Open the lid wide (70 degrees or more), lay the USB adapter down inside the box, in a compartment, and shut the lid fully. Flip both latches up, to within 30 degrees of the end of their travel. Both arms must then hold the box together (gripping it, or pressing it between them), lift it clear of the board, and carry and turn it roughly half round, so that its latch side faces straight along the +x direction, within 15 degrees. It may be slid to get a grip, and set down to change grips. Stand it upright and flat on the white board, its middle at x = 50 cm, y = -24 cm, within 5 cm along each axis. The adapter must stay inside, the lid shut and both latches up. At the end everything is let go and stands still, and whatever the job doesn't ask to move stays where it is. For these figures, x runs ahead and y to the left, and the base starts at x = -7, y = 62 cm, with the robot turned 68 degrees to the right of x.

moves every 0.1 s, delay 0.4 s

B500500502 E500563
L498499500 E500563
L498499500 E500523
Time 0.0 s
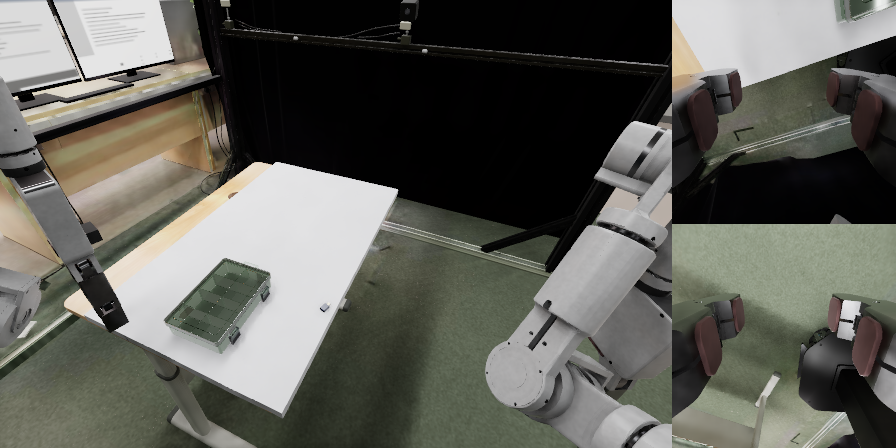C538 R606655327500600501502501400101e563608304 L387628346502600492574493433102e358585318 E500539

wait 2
R500501500e500500500
R501502498498502500500e501500501
R501504496496504501500e502499502
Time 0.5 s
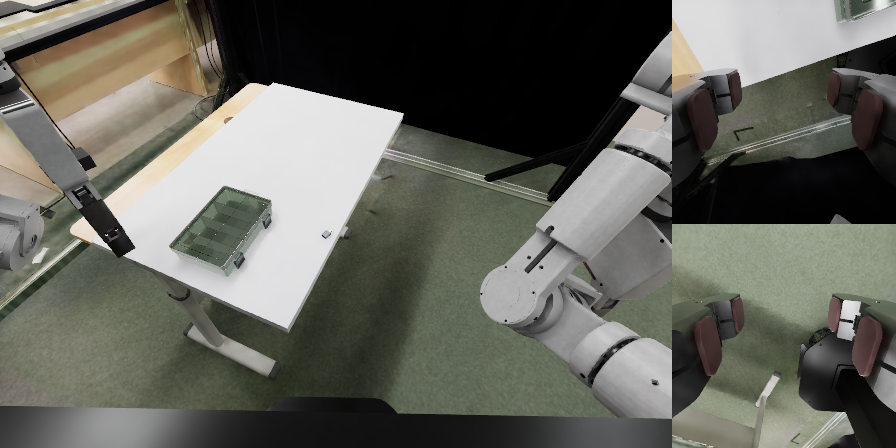C550 R612651323500600501501501400101e568605301 L392625344502600492573493432102e364582317 E500550

R502507494494506502500e503498503
R502508492492507501500e503498503
R502510490490508501500e504498503
R502511489489510502500e505497504
R502512487487511501500e506496505
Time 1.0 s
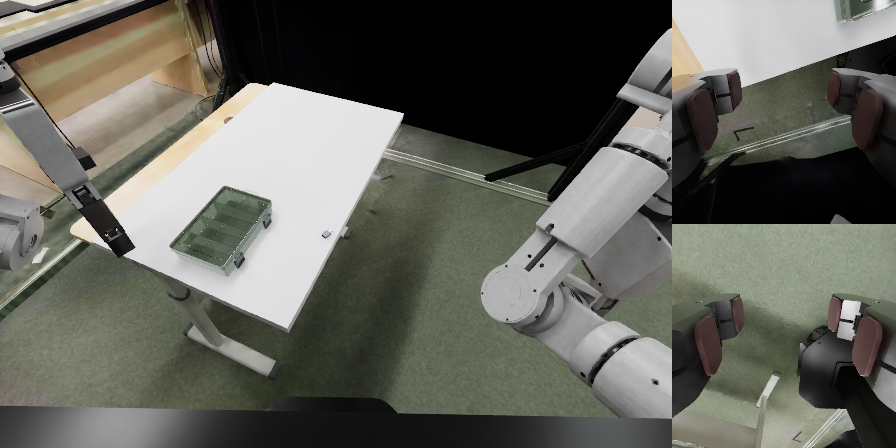C550 R612653322499600497497497400101e568605301 L392625344502600492573493432102e364582317 E500550

R501513486486510501500e506496505
R500513485485510501500e507495506
R500513484484511500500e508495506
R499513484483511499500e509495506
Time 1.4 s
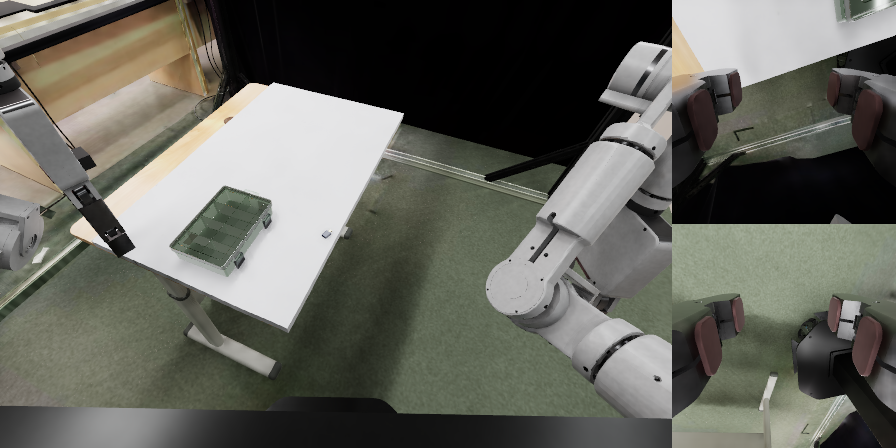C550 R613657317496598482483481403101e570603303 L392625344502600492573493432102e364582317 E500550

R498513483483510499500e510495506
R497513484483509498500e510495506
R495512485482507497500e510494506
R494511485483505497500e511494507
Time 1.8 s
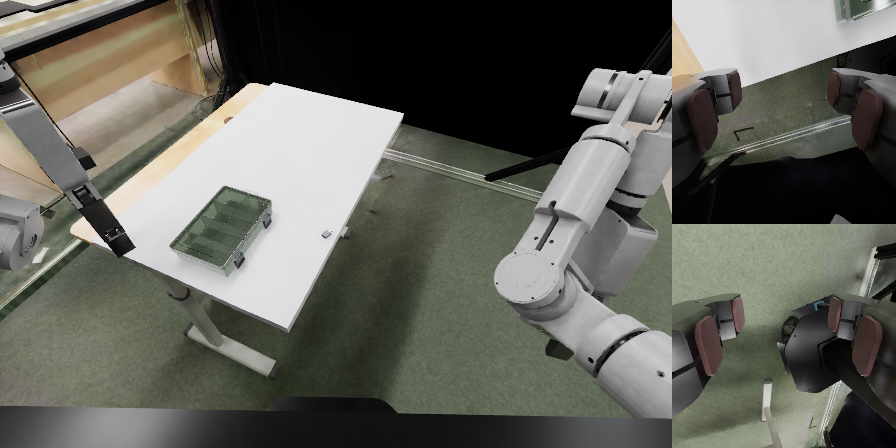C550 R613663310491591460467460415101e573601305 L392625344502600492573493432102e364582317 E500550

R493512487484504496500e511494506
R491512489485503495500e512494507
R489511491487501496500e512494506
R488511494489500496500e513494506
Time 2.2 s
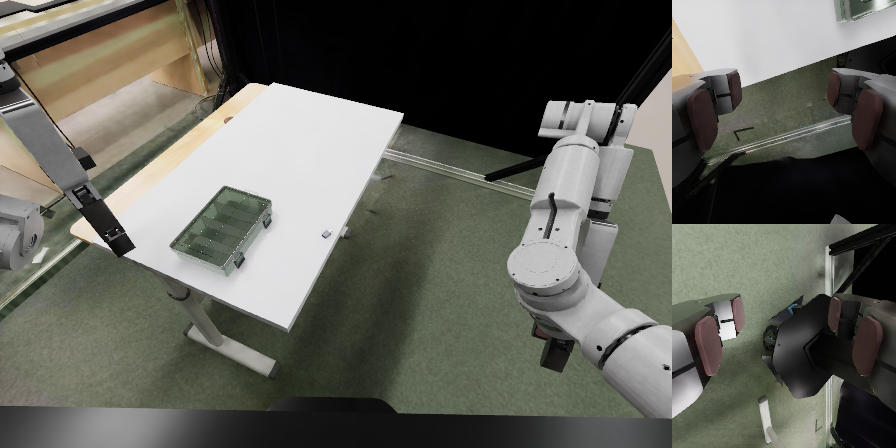C550 R611668303487578439454441433101e578599308 L392625344502600492573493432102e364582317 E500550

R486511496490498495500e513494506
R485510498492497495500e513494506
R481510501495496496500e513494505
R479510504498495496500e512495505
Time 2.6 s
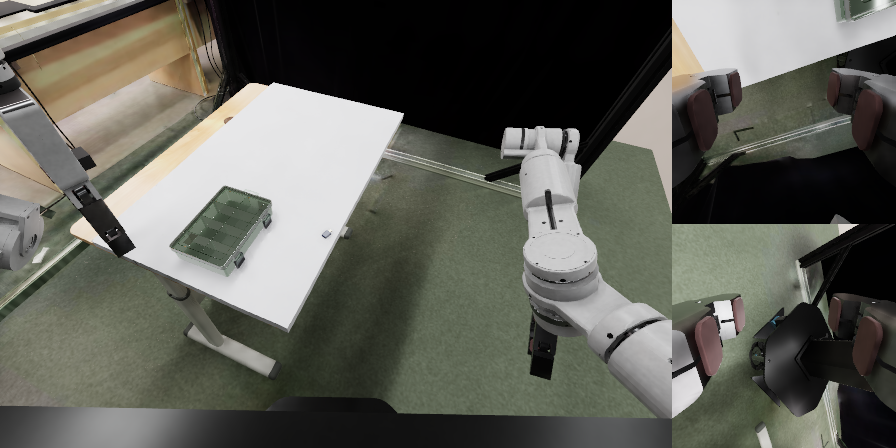C550 R607673299490564424447432449101e583596310 L392625344502600492573493432102e364582317 E500550

R478509507500495496500e513494505
R477508509502495496500e516493505
R474506511504496498500e514495504
R472504514506497498500e519496504
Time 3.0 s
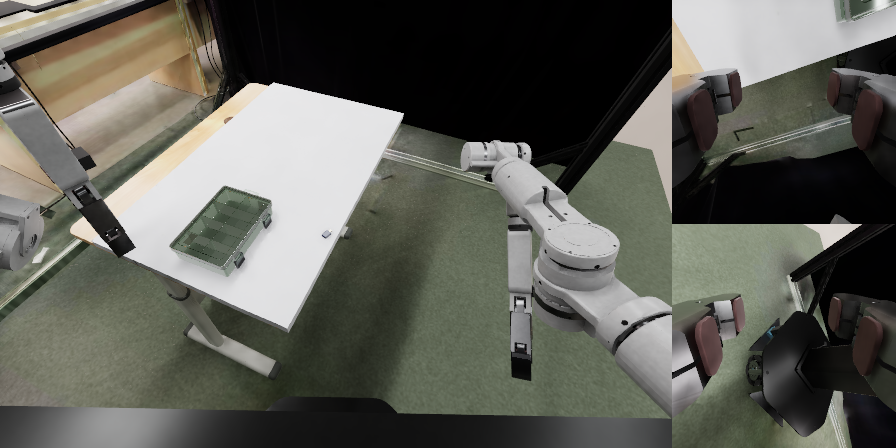C550 R600677299499557418443432454101e588594313 L392625344502600492573493432102e364582317 E500550

R468502515507497499500e528497505
R467500516509498499500e545499507
R463498521512499503500e528498503
R466495519511499502500e511496502
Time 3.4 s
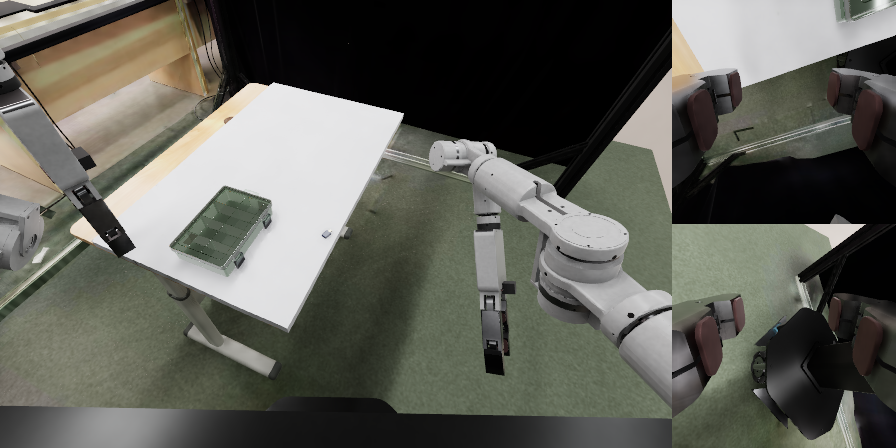C550 R590680303506560420442437448101e591591314 L392625344502600492573493432102e364582317 E500550

R468494517510500502500e506495501
R469492517510501502500e507496501
R470489517510502503500e508497501
R473488515510502503500e508498500
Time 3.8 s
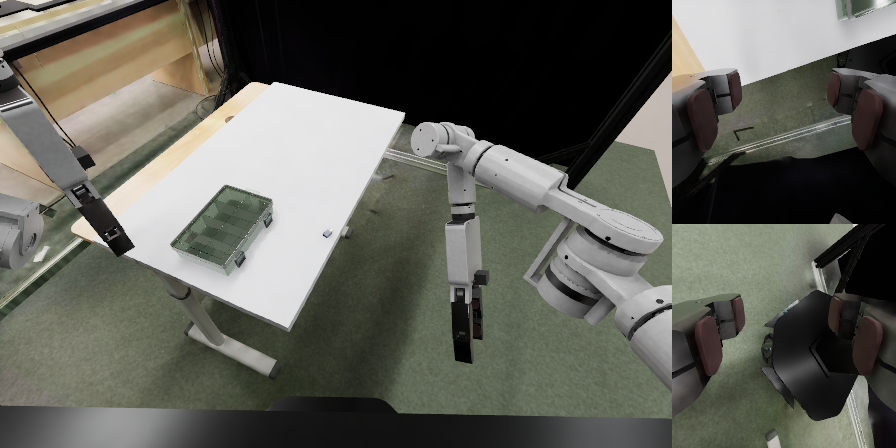C550 R576680311509571430442447439101e600589316 L392625344502600492573493432102e364582317 E500550

R476489513509502503500e507499500
R478489512507502503500e505498500
R482490510506502503500e503498500
R486492507505502502500e505498500
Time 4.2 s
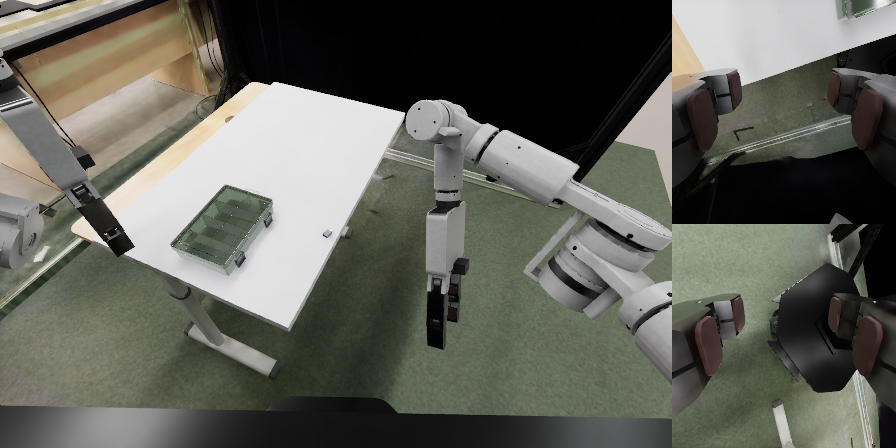C550 R563676318506581441442455432101e602588316 L392625344502600492573493432102e364582317 E500550

R490494505504502501500e503498500
R494496503e502498500
R498499501e501498500
hold
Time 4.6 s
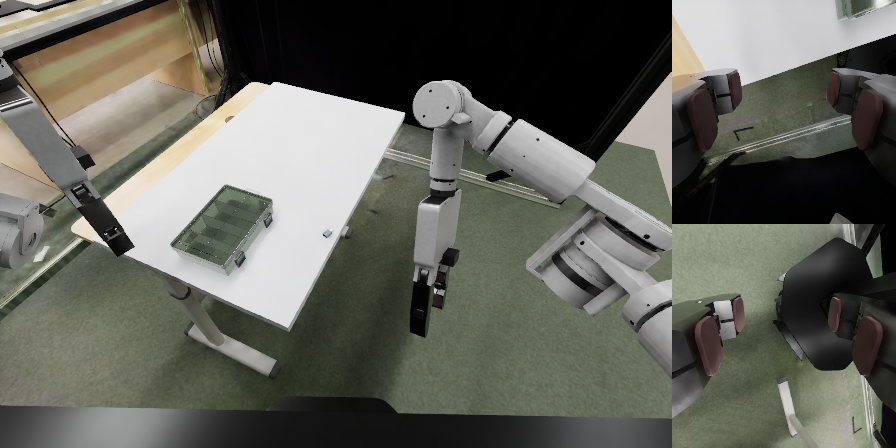C550 R555671323501587451441461430101e605587317 L392625344502600492573493432102e364582317 E500550

hold
hold
hold
R496494503503501502500 L505499506500497500500
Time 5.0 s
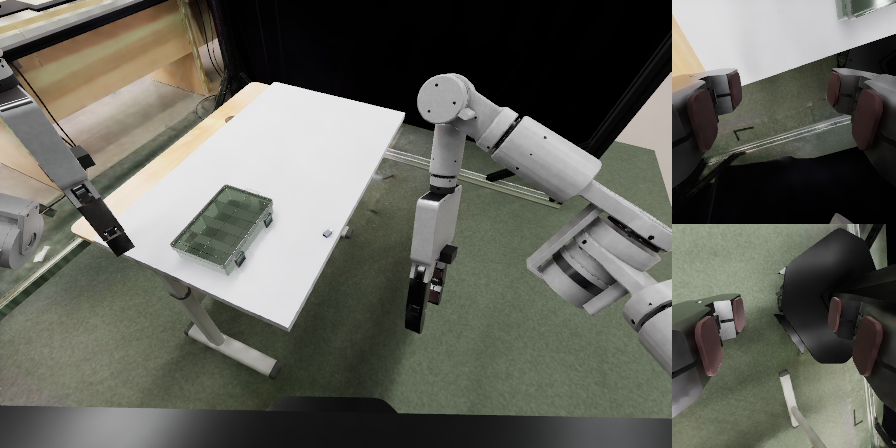C550 R553670325500588453440462429101e606588316 L392625344502600492573493432102e364581317 E500550

R493487506505501502500 L509497512500494499500
R487472512511503503500e505507498 L514494518501492498500e493481502
R480459517516505505500e506507498 L518492523501490498500e494477503
R476451520518504507500 L516491524500489499500
R476448522518505507500 L517491524500488499500
R476444523518505507500e467506499 L518492523500488498500
R476442522518504507500 L519492523501489498500
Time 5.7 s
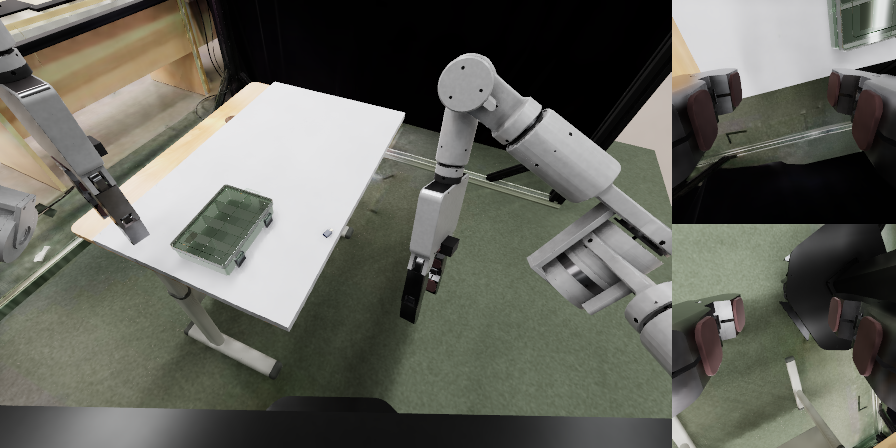C550 R549661329495593465438470428101e607589316 L397623350505600493579492439102e364577318 E500550

R473439519518504507500 L516493519501491499500
R472439517517503507500 L512494515500494499500
R460451505513499508465 L506497508500497499500
R463460505511498505465 L501498501
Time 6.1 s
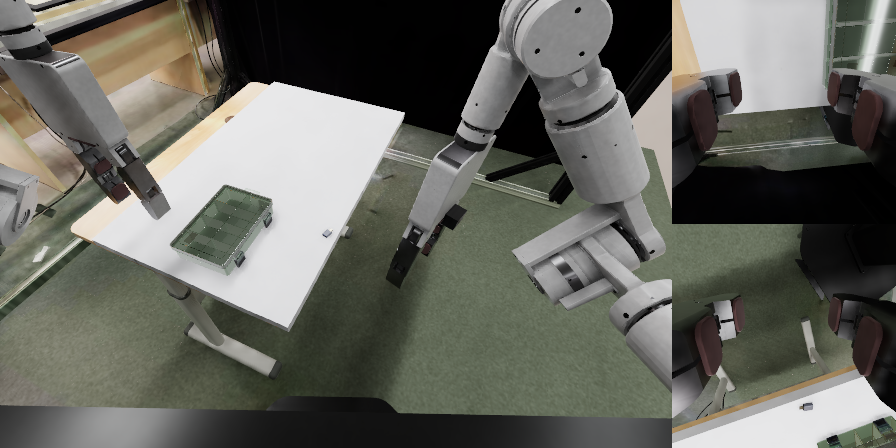C550 R540638339485599493434485427101e598590315 L404619361508600494589490455102e367570321 E500550

R460477499508494503500 Le506501500
R453490493506490503500e498491500 Le509503501
R448505486504488502500 L502500499
R443515481502486501500
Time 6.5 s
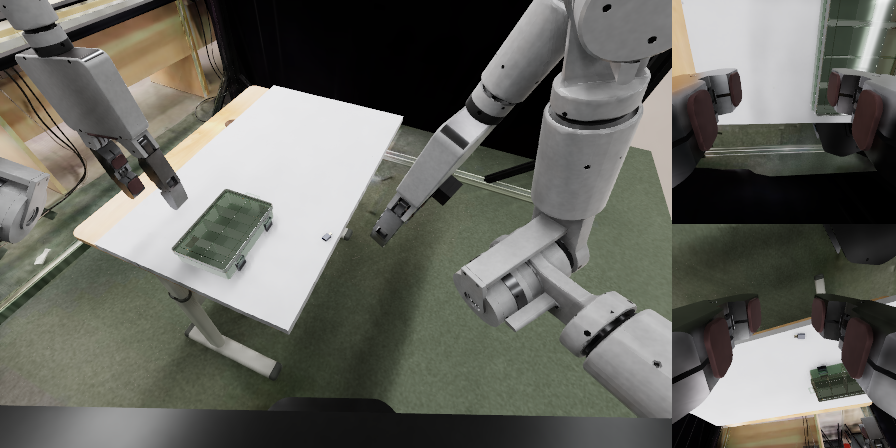C551 R522618348476596517433496426066e568590313 L403620367510599496592489463102e365570323 E500550

R444517480500485501500e501496501
R448516480500486500500e500492502
R464512486501490500500
R478508492501494500500
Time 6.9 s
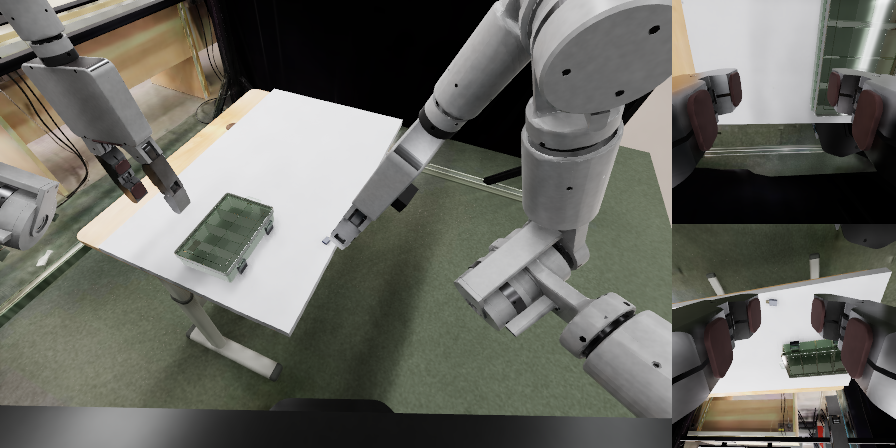C551 R504619342469593520444500417066e571590310 L407624365510599496592489462102e369574321 E500550

R489504496
R498501499 Le505502501
Le505502501
hold
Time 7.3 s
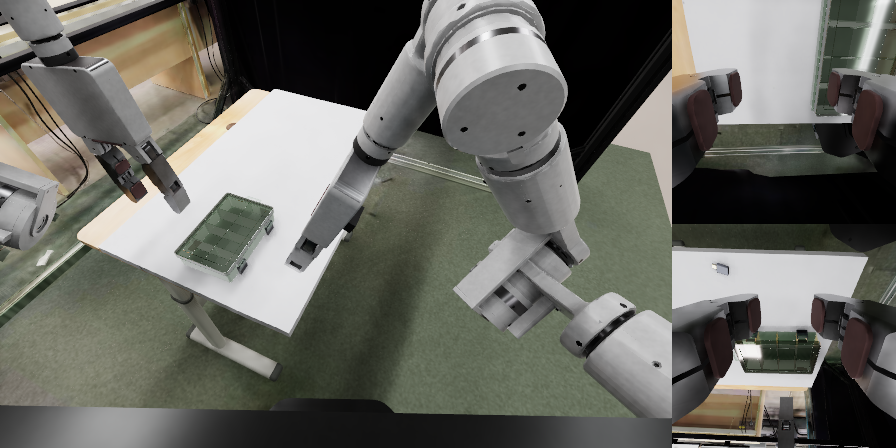C551 R484625335465592515461500408066e570589310 L407624365510599496592489463102e369574321 E500550

hold
hold
B504503500
B508505500
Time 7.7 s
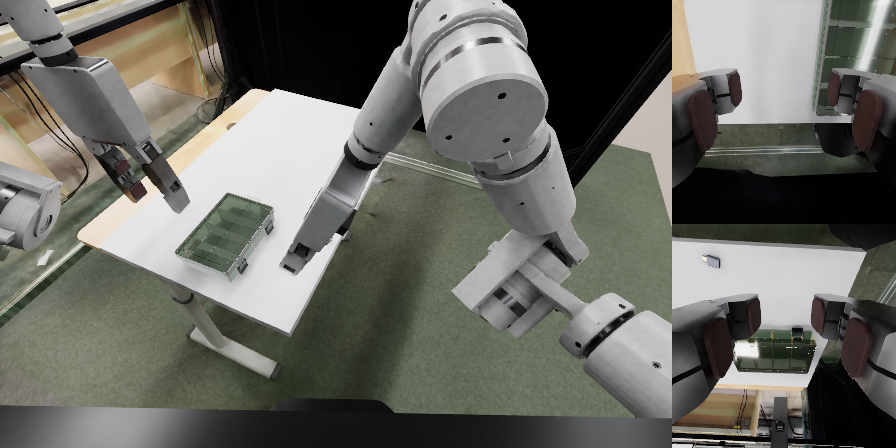C551 R482626334465592515462500407066e570589311 L407624365510599496592489463102e370574322 E500550

B511508500
B514510500
B515510499
B515510499
B515510499
B515511499
B515511499
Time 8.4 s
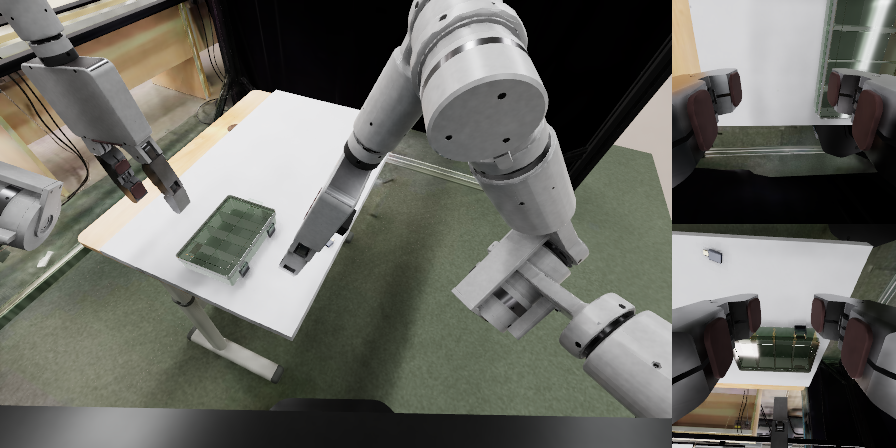C551 R481624338465592515462500407066e569587313 L406622368510599496592489463102e370573324 E500550

B515511499
B515511499
B515511499
B511508499
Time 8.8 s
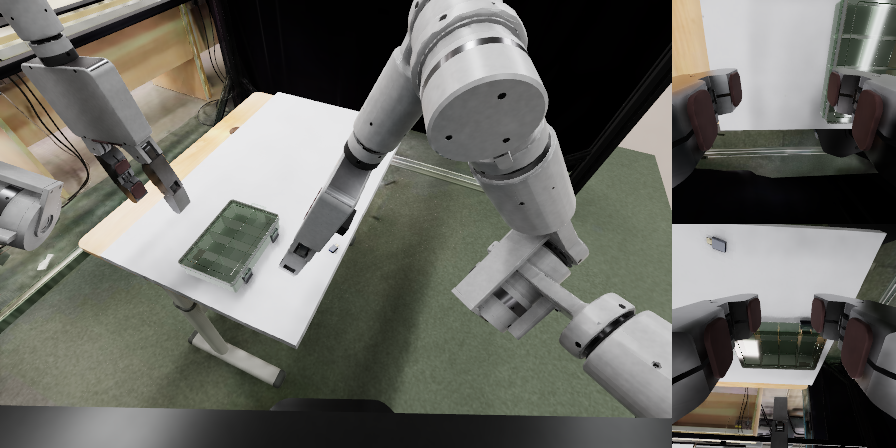C551 R483624337465592515462500408066e571587312 L408622368510599496592489463102e372573324 E500550

B507505500
hold
hold
hold
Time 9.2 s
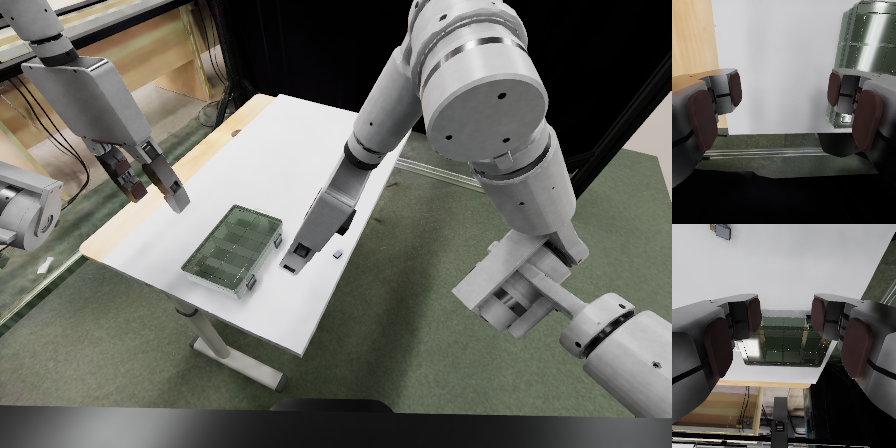C550 R483627339465592514462500407066e571589315 L408625370510599496592489463102e372575326 E500550

hold
R494499502 L502509501
R488499505 L505517501
R485500508 L506523499
R483500508 L505526498
R482500508 L505524497
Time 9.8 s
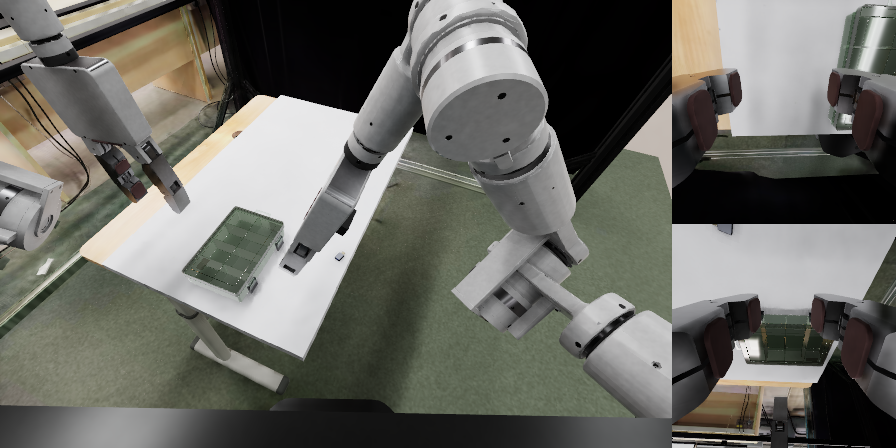C550 R484623343465592515461500408066e572586318 L409622374510599496592489462102e373573330 E500550

R481499508 L505520496
R481499508 L506512496
R482499509 L508506495
R482499509 L510502495
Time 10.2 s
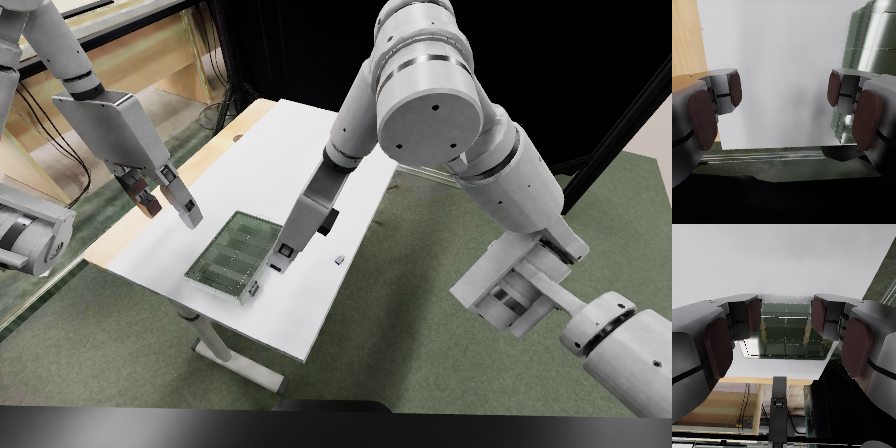C550 R475629341464592514462500408066e570586314 L411638369510599496592489462102e371584323 E500550

R483499508 L511499494
R482499508 L510499495
R482499509 L509499495
R485499507 L505499497
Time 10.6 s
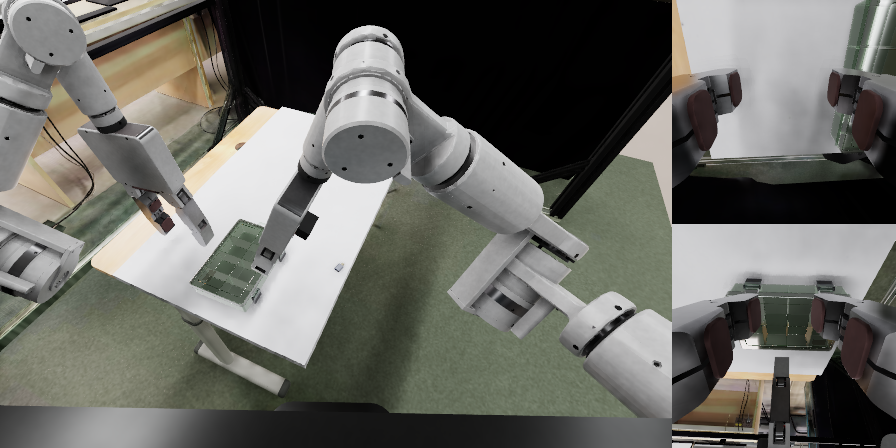C550 R467635344464592515462500408066e569583312 L413649366510599496592489462102e371591317 E500550

R487499506 L502499499e503488492
R494499504 Le504492495
R500498501 L500499498
L500500499
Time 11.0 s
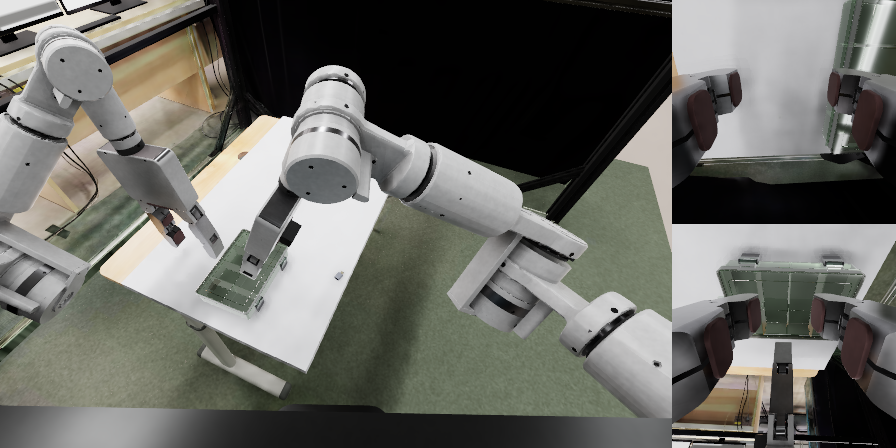C551 R458648347464592515462500407066e567586313 L416662364510599496592489463102e371601314 E500550

hold
hold
R500501500
R500502500
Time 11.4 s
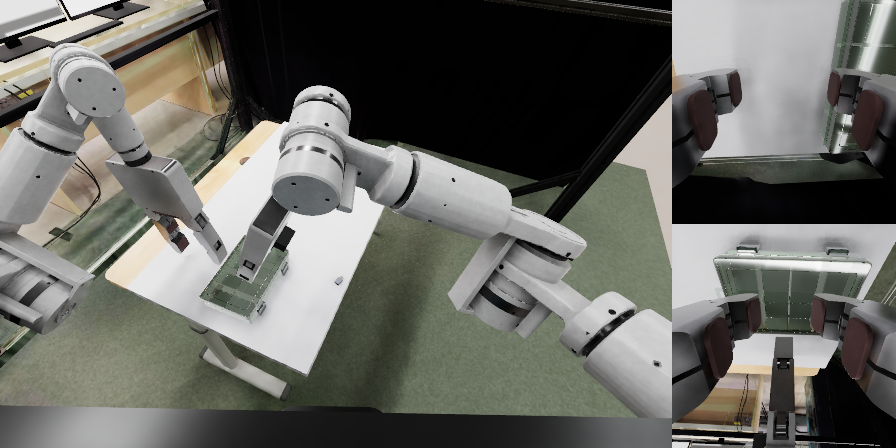C551 R456649350464592515462500408067e567581313 L417662365510599496592489462102e371600314 E500550

R500502500
hold
R500501500
R499502500
R500503501
R500502501
R500502500
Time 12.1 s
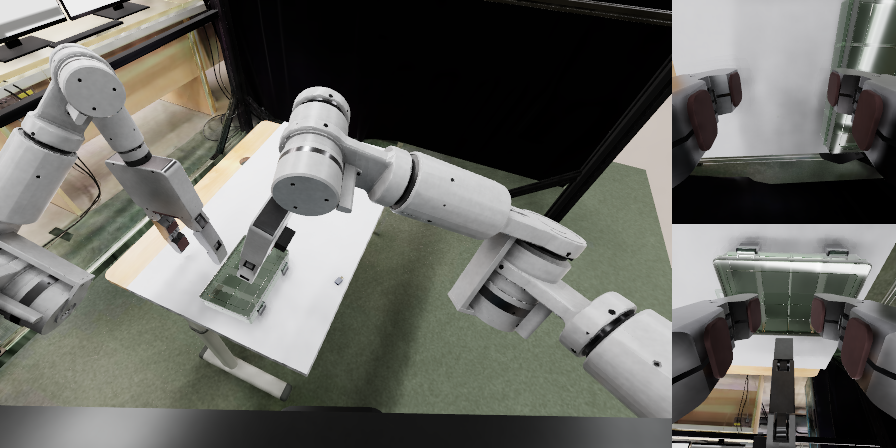C551 R456650350465592515462500408067e567581313 L417662365510599496592489462102e371600314 E500550

R500502500
R500502500
R500502500
hold
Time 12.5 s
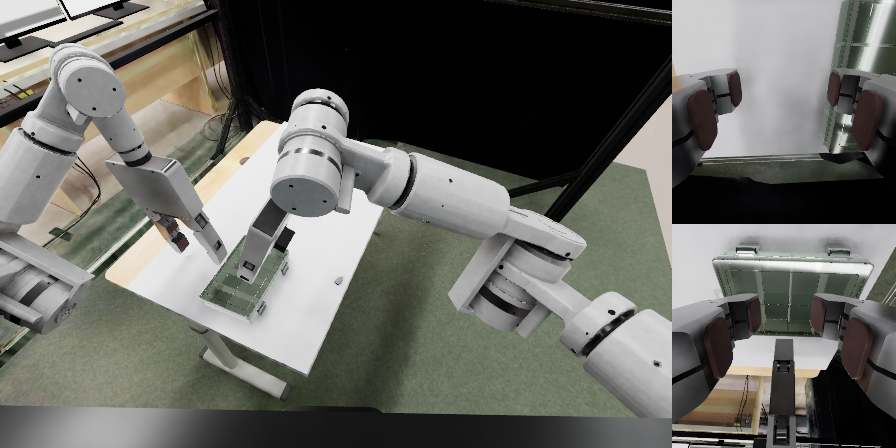C551 R456650350465592515462500408067e567581313 L417662365510599496592489462102e371600314 E500550

R500501500
hold
R500501500
R500502500
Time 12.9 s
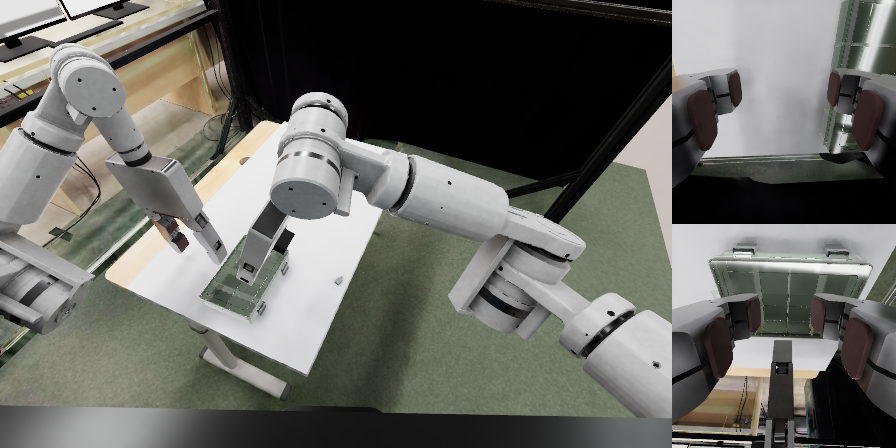C551 R456651349465592514462500408067e567582313 L417662365510599496592489462102e371600314 E500550

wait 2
R500501500
hold
R500501500
R500502500
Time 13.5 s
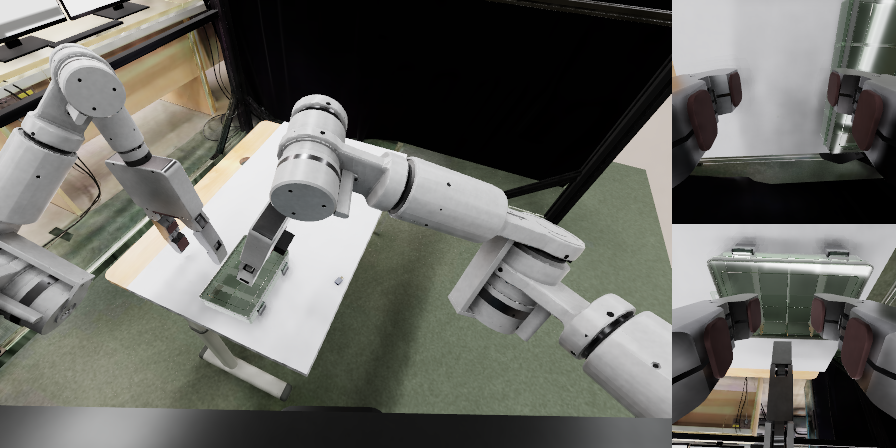C551 R456652349465592514462500407067e567582313 L417662365510599496592489462102e371600314 E500550

hold
R500501500
hold
R500501500
R500501500
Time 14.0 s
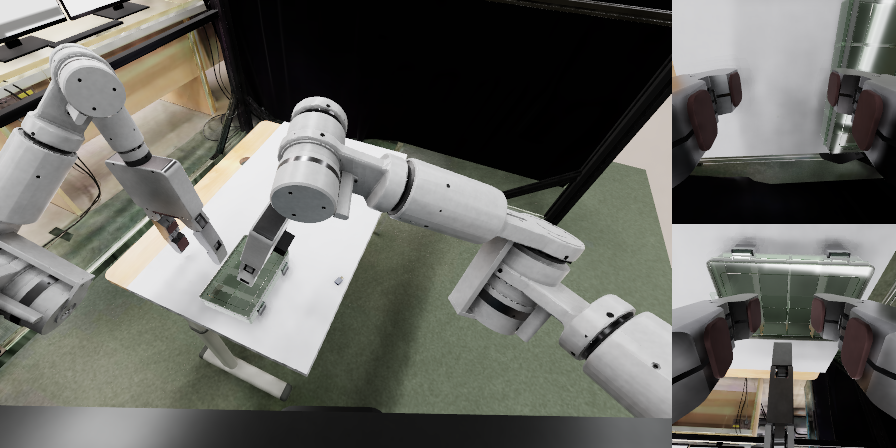C551 R456653349465592514462500407067e567582313 L417662365510599496592489462102e371600314 E500550

R500501500
R500501500
R500502500
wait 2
R500501500
R500502500
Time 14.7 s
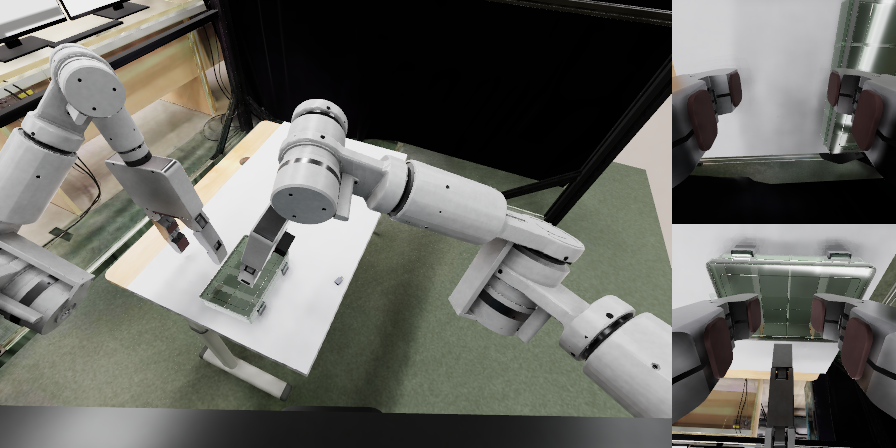C551 R456654349465592514462500408067e567583312 L417662365510599496592489462102e371600314 E500550

hold
R500501500
R500501500
R500502500
hold
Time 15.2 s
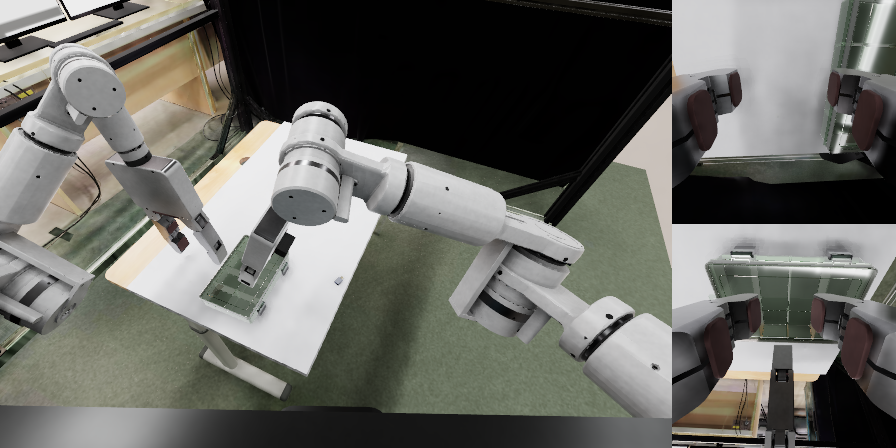C551 R456654349465592514462500408067e567583312 L417662365510599496592489462102e371600314 E500550

hold
R500501500
R500502500
hold
R500501500
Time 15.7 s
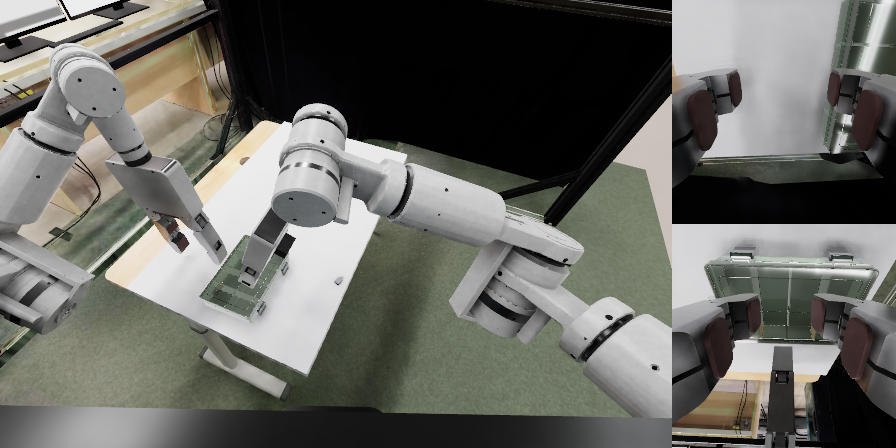C551 R456655350465592514462500408067e568584312 L417662365510599496592489462102e371600314 E500550

hold
R500502500
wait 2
R500501500
R500502500
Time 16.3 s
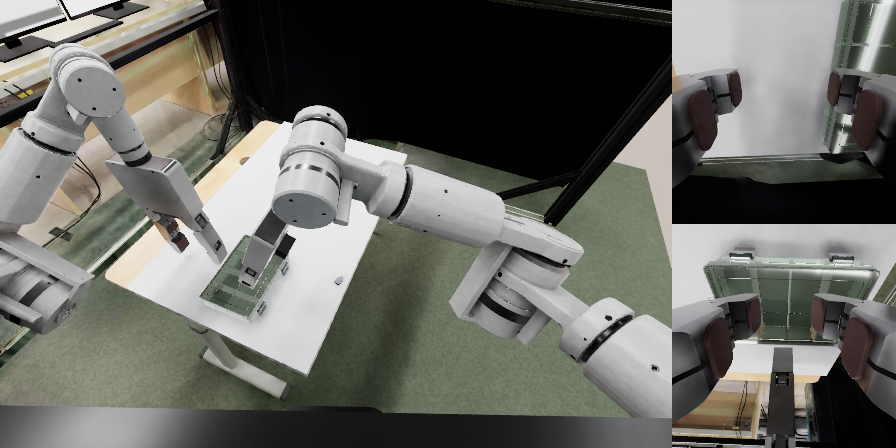C551 R456656350465592514462500408067e568584312 L417662365510599496592489462102e371600314 E500550

hold
R500501500e496502497
R500501500e496503497
R500502500
hold
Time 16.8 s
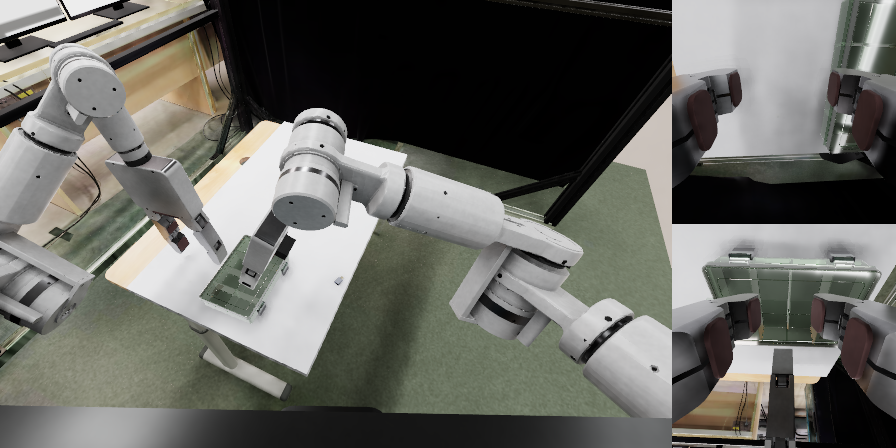C551 R456656350465592514462500408067e568584312 L417662365510599496592489462102e371600314 E500550

hold
R500501500
R500502500
hold
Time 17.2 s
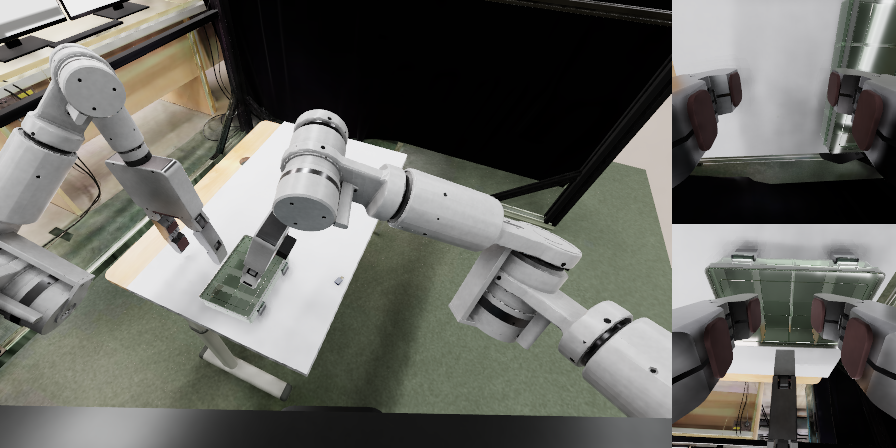C551 R456657350465592515462500408066e568585312 L417662365510599496592489462102e371600314 E500550

R500501500
R500501500
R500502500
hold
hold
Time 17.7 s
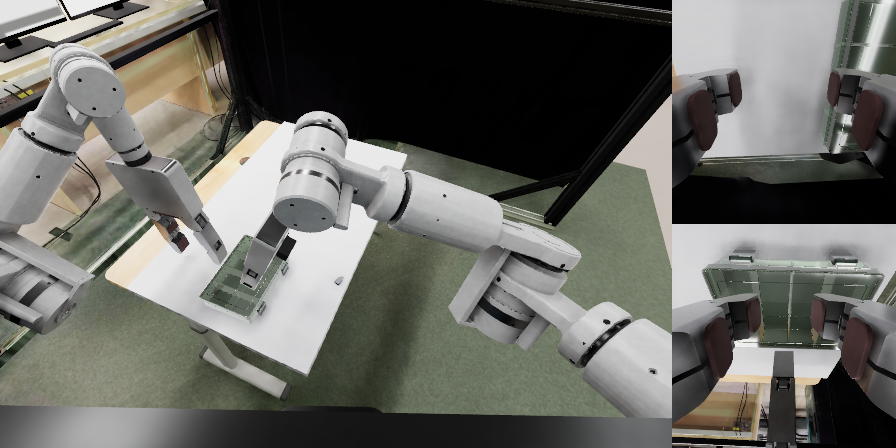C551 R456657350465592514462500408066e568586311 L417662365510599496592489462102e371600314 E500550

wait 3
R500501500
hold
R500501500
hold
hold
R500501500
hold
R500501500
hold
R500501500
R500501500
R500502500
hold
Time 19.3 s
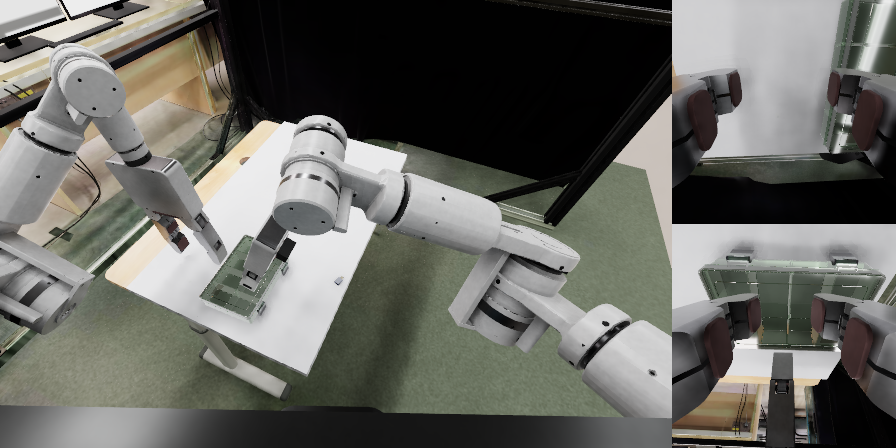C551 R456659350465592514462500407066e568587311 L417662365510599496592489462102e371600314 E500550

hold
R500501500
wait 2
R500501500
hold
R500501500
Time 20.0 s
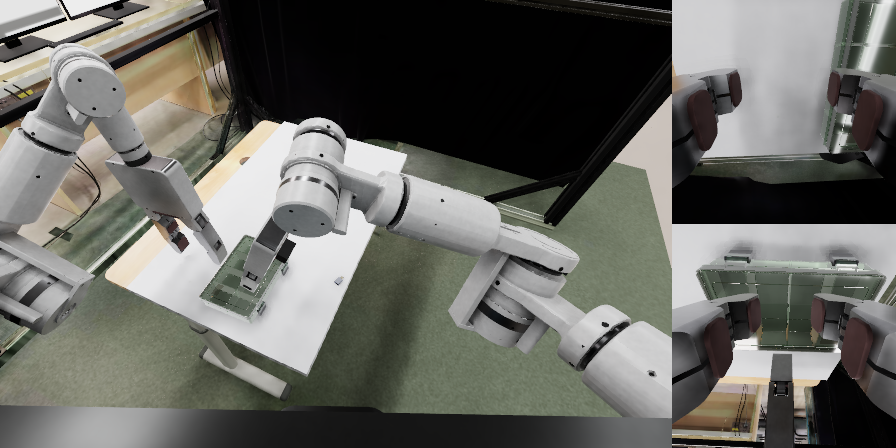C551 R456659349464592514462500407066e568587311 L417662365510599496592489462102e371600314 E500550

R500500500
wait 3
R500499500 L495500502500501501500
R500497500 L491501503
R504496495500502500500 L491505503500501500500
R509495490 L493509502
R515499488500501500500 L496512500
R521504489e514517497 L499513499
R524507490e517520496 L503509498
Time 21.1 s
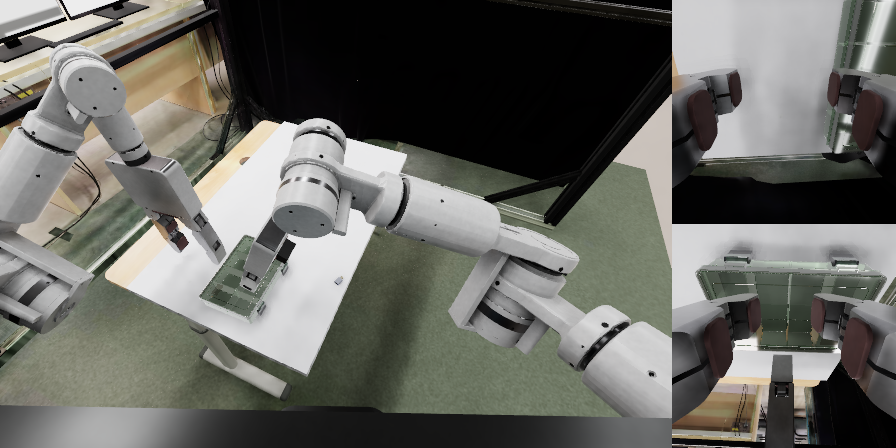C551 R456659349465592515461500408066e568588311 L416663366510599496591489461102e371600314 E500550

R524509488 L507504497
R523510490 L508502496
R521511491 L508500496
R512512496 L504500498
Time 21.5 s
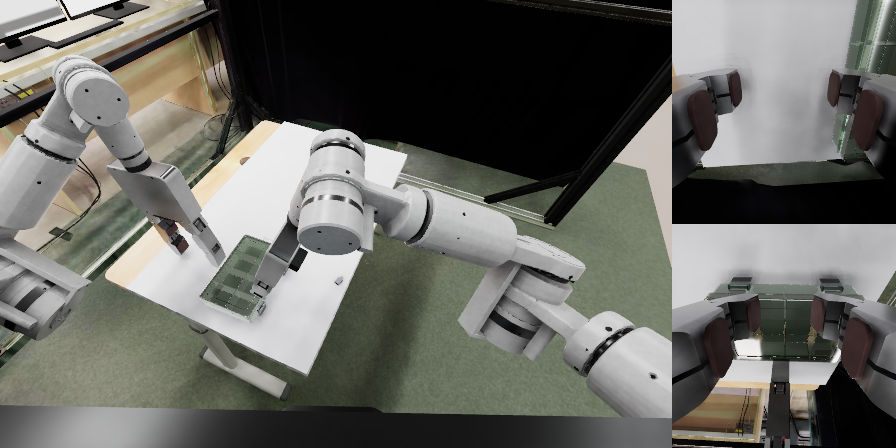C551 R463660345465593515460500408066e573593310 L414667366510599496591489461102e369602312 E500550

R503512499
R500507500
hold
hold
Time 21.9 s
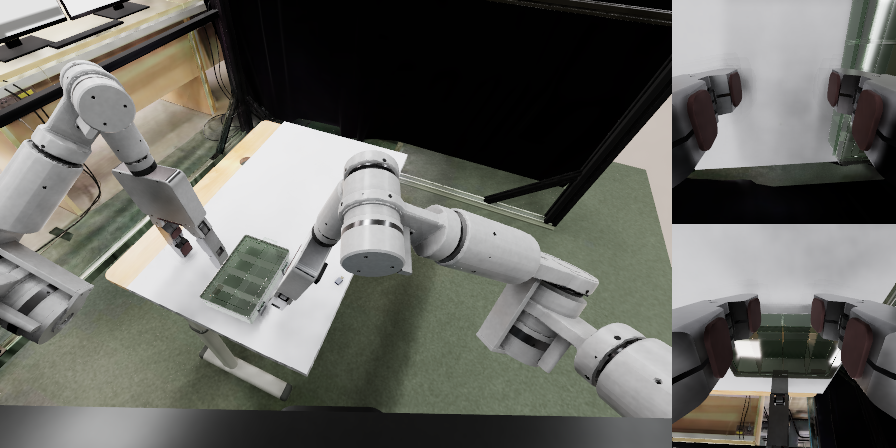C551 R472664341465592515460500408066e581600309 L417668365510599496591489461102e370603312 E500550

hold
R498499501500500499464
R495498503500500499464
R493497504
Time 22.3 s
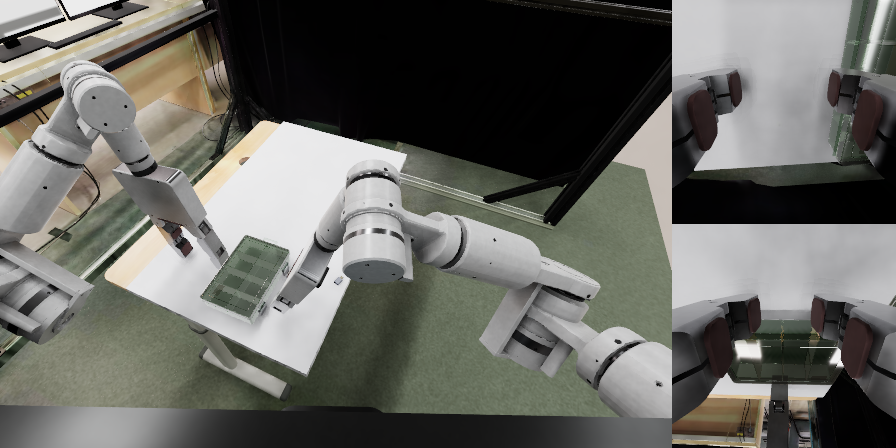C551 R472666340465592515460500408066e582601308 L417668365510599496591489461102e371603312 E500550

R493498504
R493498504
R493498504
R493499504
R492499503
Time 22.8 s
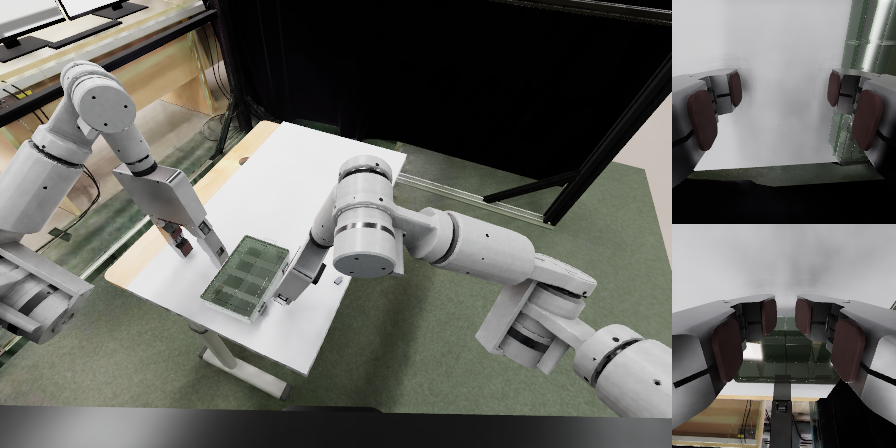C551 R471666342466593515459500409031e580599309 L417668365510599496591489461102e371603312 E500550

R492499503
R492500503
R495500501
hold
